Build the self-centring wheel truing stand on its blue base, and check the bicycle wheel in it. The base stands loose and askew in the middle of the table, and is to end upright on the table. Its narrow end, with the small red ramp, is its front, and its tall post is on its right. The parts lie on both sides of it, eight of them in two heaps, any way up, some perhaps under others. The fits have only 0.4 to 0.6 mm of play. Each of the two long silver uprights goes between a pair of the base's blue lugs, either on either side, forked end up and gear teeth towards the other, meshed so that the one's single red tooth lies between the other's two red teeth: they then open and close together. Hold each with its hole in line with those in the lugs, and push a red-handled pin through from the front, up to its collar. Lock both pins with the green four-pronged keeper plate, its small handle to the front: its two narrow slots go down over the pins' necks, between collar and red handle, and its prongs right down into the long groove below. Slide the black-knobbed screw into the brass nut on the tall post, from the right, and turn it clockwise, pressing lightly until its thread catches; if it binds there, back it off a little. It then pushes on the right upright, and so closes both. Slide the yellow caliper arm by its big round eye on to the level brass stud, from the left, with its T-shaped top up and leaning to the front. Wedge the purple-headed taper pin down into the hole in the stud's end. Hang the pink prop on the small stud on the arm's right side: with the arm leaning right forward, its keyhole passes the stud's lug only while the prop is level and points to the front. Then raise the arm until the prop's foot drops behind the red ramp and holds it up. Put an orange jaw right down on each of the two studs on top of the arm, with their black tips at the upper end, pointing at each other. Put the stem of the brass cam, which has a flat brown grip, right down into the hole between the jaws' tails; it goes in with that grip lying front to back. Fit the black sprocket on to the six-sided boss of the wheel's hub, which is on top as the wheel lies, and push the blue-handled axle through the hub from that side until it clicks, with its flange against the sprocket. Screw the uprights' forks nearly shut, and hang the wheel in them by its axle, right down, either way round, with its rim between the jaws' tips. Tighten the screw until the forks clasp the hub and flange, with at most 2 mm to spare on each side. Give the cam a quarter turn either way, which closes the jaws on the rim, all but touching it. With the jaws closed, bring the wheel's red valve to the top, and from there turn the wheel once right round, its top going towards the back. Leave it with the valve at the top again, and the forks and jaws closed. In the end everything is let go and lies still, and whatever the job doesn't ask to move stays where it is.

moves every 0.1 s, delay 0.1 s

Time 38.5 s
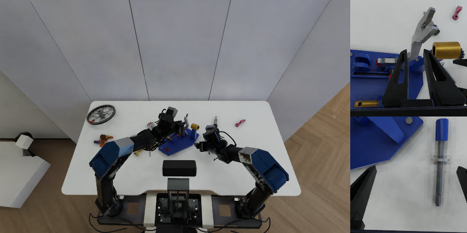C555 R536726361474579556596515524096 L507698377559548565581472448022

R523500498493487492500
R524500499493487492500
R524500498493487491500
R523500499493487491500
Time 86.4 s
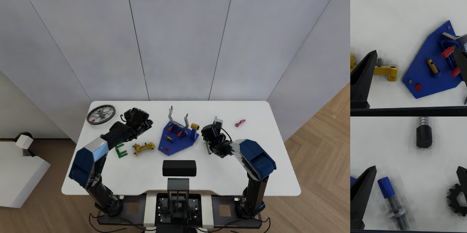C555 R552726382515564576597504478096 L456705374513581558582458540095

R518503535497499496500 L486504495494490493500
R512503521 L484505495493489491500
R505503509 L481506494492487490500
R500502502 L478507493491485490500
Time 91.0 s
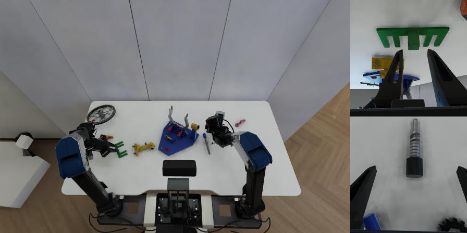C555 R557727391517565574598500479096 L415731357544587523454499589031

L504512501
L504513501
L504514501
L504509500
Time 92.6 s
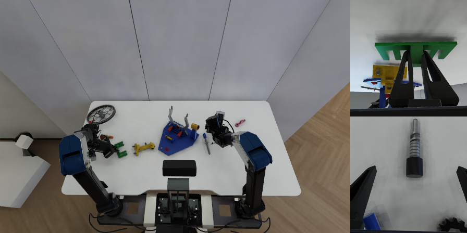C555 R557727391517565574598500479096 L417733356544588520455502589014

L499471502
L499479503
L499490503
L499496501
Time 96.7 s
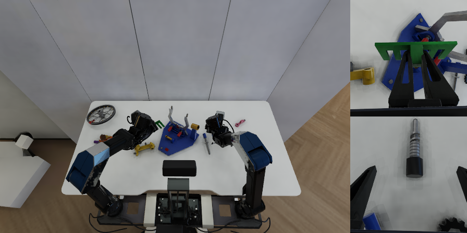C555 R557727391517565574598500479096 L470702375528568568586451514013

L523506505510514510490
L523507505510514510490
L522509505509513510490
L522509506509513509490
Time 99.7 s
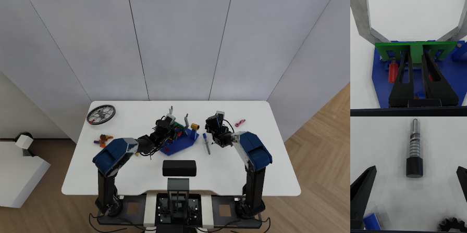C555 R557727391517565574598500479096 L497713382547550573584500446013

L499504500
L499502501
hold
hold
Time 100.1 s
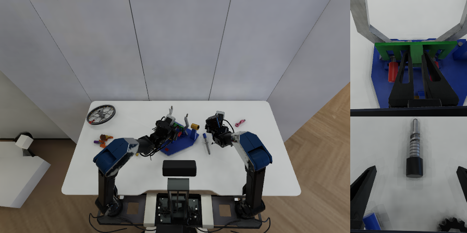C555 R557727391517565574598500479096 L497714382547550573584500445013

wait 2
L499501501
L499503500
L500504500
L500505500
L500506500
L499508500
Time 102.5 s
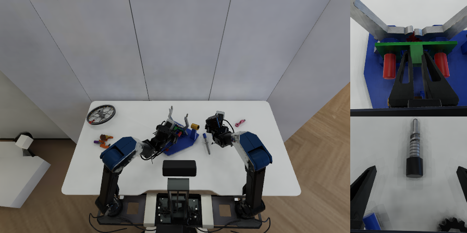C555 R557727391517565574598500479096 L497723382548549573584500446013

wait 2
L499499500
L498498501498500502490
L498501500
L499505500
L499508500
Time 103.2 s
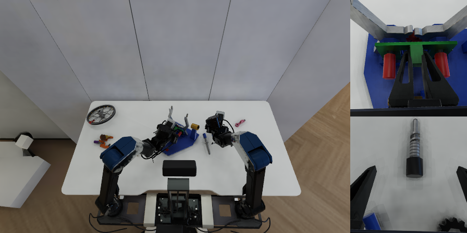C555 R557727391517565574598500479096 L497724382547551572584501445014

L499507500
L499505500
L499503500
L499503500
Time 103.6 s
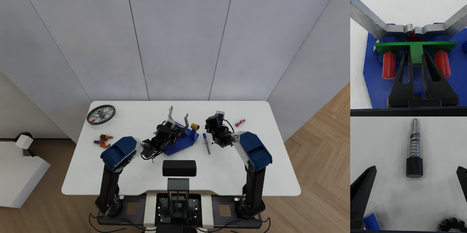C555 R557727391517565574598500479096 L497724382547550573584501445014

L499503500
L499503500
L499503500
L499503500
L499503500
L499503500
L499502500
L499502500
L499502500
L499502500
L499502500
L499502500
hold
L500502500
L499501500
hold
L499501500500500500514
L499501500500500500512
L499501500500500500510
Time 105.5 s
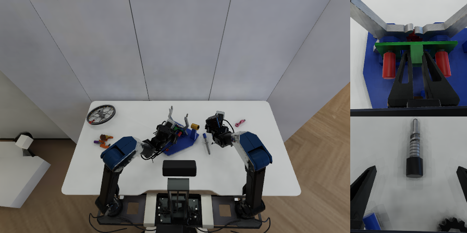C555 R557727391517565574598500479096 L496727382546552572584501446023

L502493500
L503491501
L502493500
L499490494
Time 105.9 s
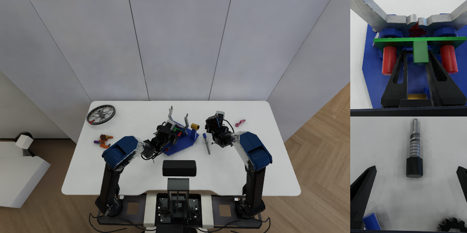C555 R557727391517565574598500479096 L496727382546552572584501446023

L497486489
L492483483
L490482479
L493487485
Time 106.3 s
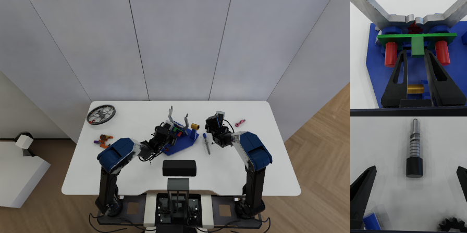C555 R557727391517565574598500479096 L493723378547552572584501445023

L498492494
L500497498
hold
hold
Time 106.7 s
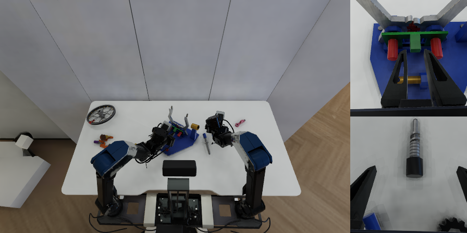C555 R557727391517565574598500479096 L493720376547550572584501445023

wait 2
R501504502501500500460 L495497498496495496540
R501508504501500500460 L488493498491490492540
R501513504501501499460 L486491497489489491540
R502514504500501499476 L486486498490488490540
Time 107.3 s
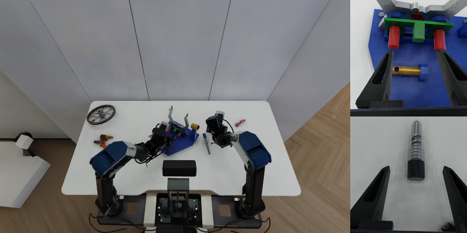C555 R557729392516564575598500478052 L490721374544556570588488455066

R501514504500500499488 L486487498490488490530
R501514505 L486489497490488490515
R502515505 L486490498490488490500
R502515505 L486491498490489490500
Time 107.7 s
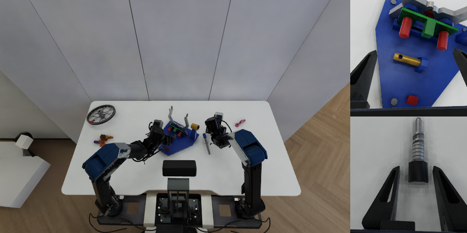C555 R557734394517563576598500478040 L485718372539562568592470474095

R502510503 L486491498489489491500
R501505501 L486491497489489491500
R501501500500500501460 L487491498490488490500
R501500500501500501460 L486492497490488490500
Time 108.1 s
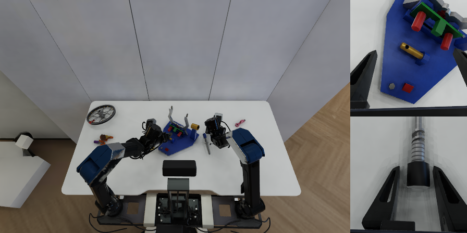C555 R557736395517564575598500478026 L480717370536568564590457495095

R501495500500500500474 L486493497489489490500
R501490499500500500477 L486493497489489490500
R501484500500500500477 L486493498489488490500
R500477502501500500477 L486494498489488491500
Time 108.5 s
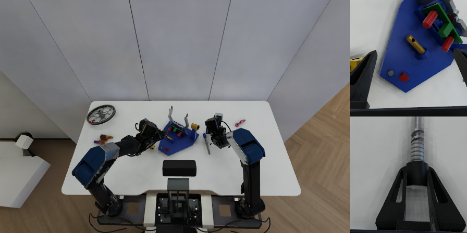C555 R557735394517565574598499478024 L475716368535574557582446518095

R499471503 L486495498489488491500
R499469502 L486495498489489490500
R499478502 L486496497489489490500
R500488502 L485496498490488491500
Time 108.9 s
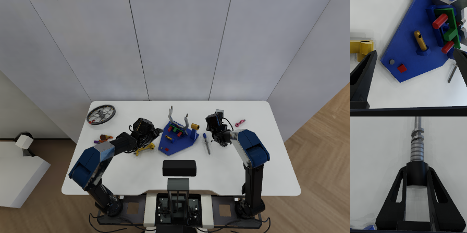C555 R557726394517564575598499478024 L470715366536579550571442540095

R500496501 L486497497490488491500
L486497497489488490500
R500498501 L486497497489488490500
R500498501 L485497498489488491500
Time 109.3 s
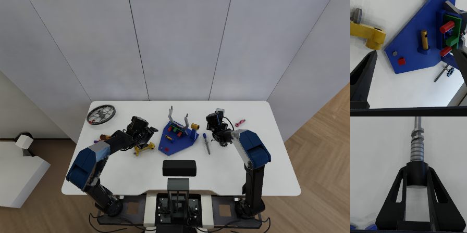C555 R557726394517564575598499478024 L466715364538581544557442558095

L485498498489488491500
L485499498489488490500
L485499497489488490500
L485500497489488491500
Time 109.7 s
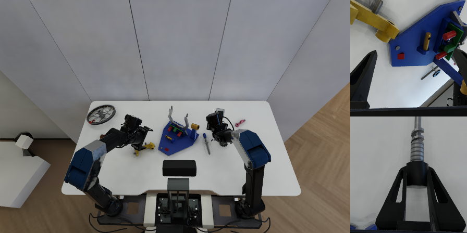C555 R557726394517564575598499478024 L460716362543583536536448577095

L485501497489488491500
L486502497488488491500
L485503497488488491500
L485504497488488491500
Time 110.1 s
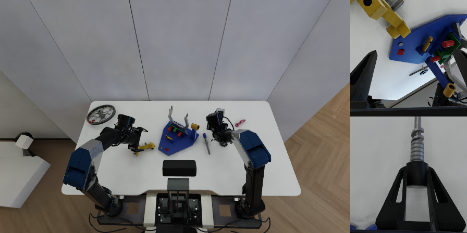C555 R557725394517564575598499478024 L456716360547583529517459589095

L485503498488487491500
L485504497488487491500
L485505496488488490500
L485506496488488490500
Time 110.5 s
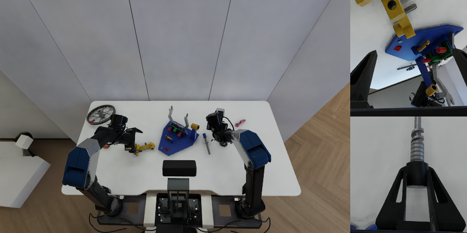C555 R557725394517564575598499478024 L451717359554581525497472596095

L486506496488488492500
L488505497490490493500
L490504498492492494500
L493503499495495496500
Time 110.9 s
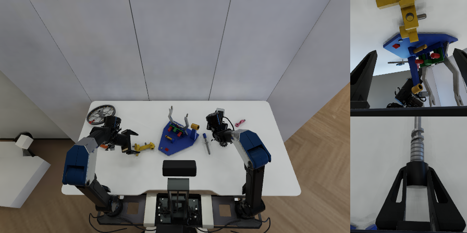C555 R557725394517564575598499478024 L447718357558578522482486597095

L494503499495495497500
L494503498494494496500
L492504498494494495500
L492504498494494495500
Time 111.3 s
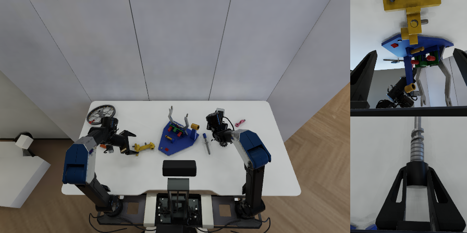C555 R557725394517564575598499478024 L445719357561577520475494597095

L495503499496496497500
L497501500
hold
hold
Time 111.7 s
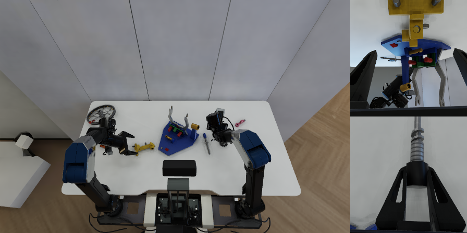C555 R557725394517564575598499478024 L444720356562576519472498596095

hold
hold
R498494492499493500490
R495487485498486499490
R496482480498483499490
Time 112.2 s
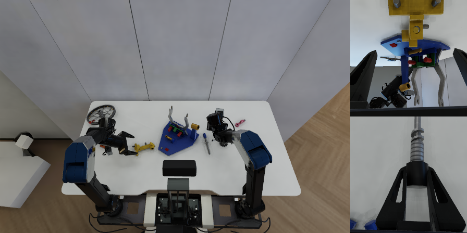C555 R556723392510565575599498488024 L444720356562576520472498596095

R496482480497482499490
R497484479496483499490
R496483479497483499490
R496483479497483499490
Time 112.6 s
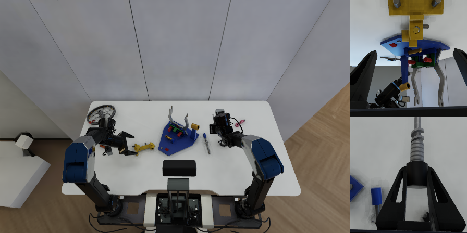C555 R553716385492568573599496515024 L444720356562576520472499596095

R496484480497483499490
R496484480497483499490
R495482481497483500490
R496481482497483500490
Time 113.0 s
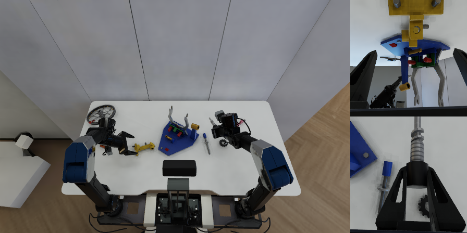C555 R551711376475572564592496540024 L444720356562576520472499596095

R496481482498483499490
R496481482498483499490
R495481481497483499490
R496482482497483499490
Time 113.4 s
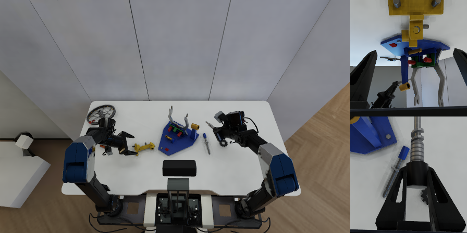C555 R548704368461575553578496562024 L444720356562576520472499596095

R495482482497483499490
R495484483497484499490
R494485485497485499490
R493491491497490500490
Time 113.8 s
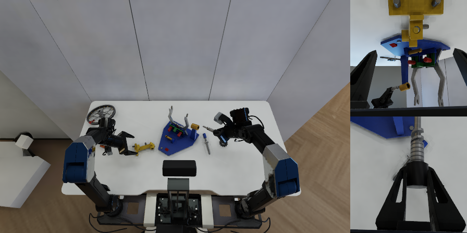C555 R546698361452578540561497579024 L444720356562576520472499596095

R493496497498494500490
R492500498498495500490
R493500498498495500490
R495501499499497500490
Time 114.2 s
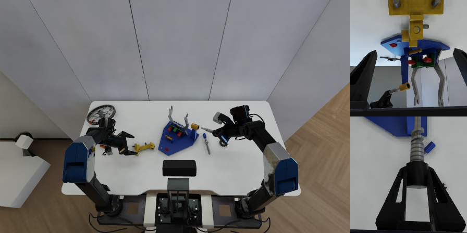C555 R544696360449578535555499583024 L444720356562576520472499596095

R497502500
R498502500
R499502500
R499502500
R499502500
R499502500
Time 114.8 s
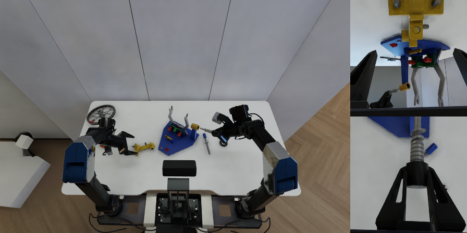C555 R544696360449579534555499584024 L444720356562576519472499596095

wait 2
R498501500
R496501501
R495501503
R494502505
R496501505
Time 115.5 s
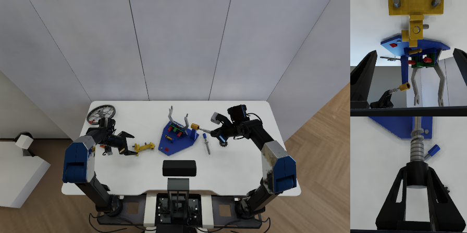C555 R542697360448579533554500584024 L444720356562576519472499596095

R496501504
R495500505
R495500504
R495501504
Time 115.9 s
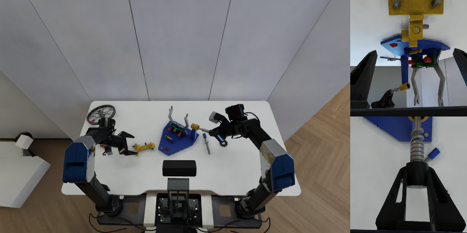C555 R540698361448579533554500584024 L444720356562576520472499596095

R495501504
R496501504
R496501504
R495501505
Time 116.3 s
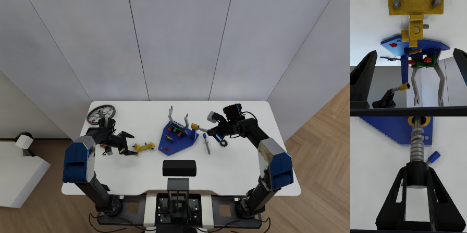C555 R539698362448579533554500584024 L444720356562576519472499596095

R496500504
R498500503
R499499502
hold
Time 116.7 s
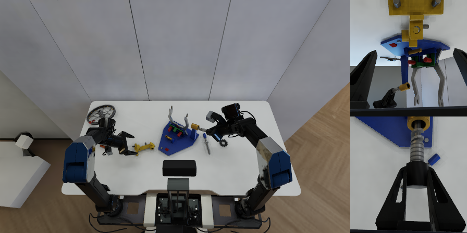C555 R537699363448579534554500584024 L444720356562576519472499596095

hold
hold
hold
hold
R500499501
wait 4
